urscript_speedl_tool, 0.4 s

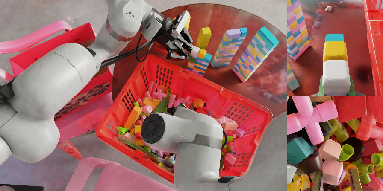R 151 800 133, 45 89 4, 84 -44 32, 36. L 146 703 431, 78 49 -38, -43 -1 -90, 24. Camera 878, -4 93 37, 100 4 0

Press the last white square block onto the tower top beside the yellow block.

speedl(in_tool([-0.005, -0.007, -0.031, 0.01, -0.01, 0.00]), a=5) # right
rq_move(157) # right
speedl(in_tool([0.000, 0.000, 0.000, 0.00, 0.00, 0.00]), a=5) # left
rq_move(255) # left
